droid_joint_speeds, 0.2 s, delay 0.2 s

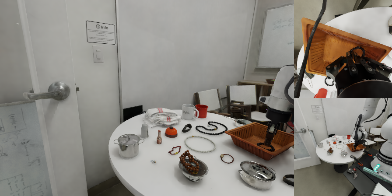R joints -26 30 3 -150 5 185 -23, 385 -166 49, 8 -2 -100, 10 99 -1, 12. Camera 430 639 403, 61 -75 -25, -78 -63 1

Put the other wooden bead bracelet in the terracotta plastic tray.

[0.00, 0.10, 0.00, 0.03, 0.00, 0.08, 0.00, 1.00]
